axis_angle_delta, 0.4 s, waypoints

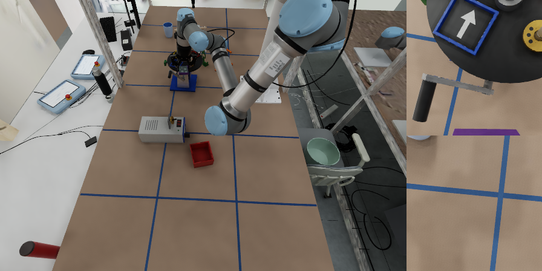R 506 -773 196, -4 2 -100, 10 -100 -3, 87. L 508 149 279, 11 -8 -99, -98 -20 -9, 56. Camera 377 1107 1048, 1 -55 -83, -100 -3 1

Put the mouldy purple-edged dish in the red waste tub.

right gripper: 8.7
left position: -2.5 12.8 -7.9; rotation: -0.03 0.13 0.99 28.7; gripper: 1.6
